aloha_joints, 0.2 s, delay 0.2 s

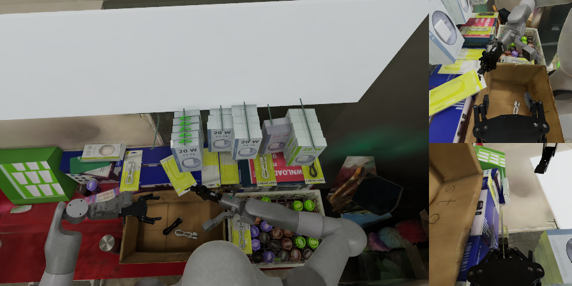R joints 58 46 -82 -120 -19 11 3, 389 106 278, 44 89 -14, 18 6 98, 1. L joints 42 79 -58 -113 -58 25 -80, 293 233 366, 12 -86 -49, -99 -14 0, 69. Camera 71 11 1237, 49 -1 -87, -5 -100 -2
[0.739, 1.380, -1.006, -1.971, -1.016, 0.429, -1.390, 0.98, 1.011, 0.807, -1.438, -2.103, -0.325, 0.185, 0.059, 0.02]

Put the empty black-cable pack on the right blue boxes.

[0.739, 1.380, -1.006, -1.971, -1.016, 0.429, -1.390, 1.00, 1.024, 0.757, -1.500, -2.184, -0.348, 0.533, 0.037, 0.00]
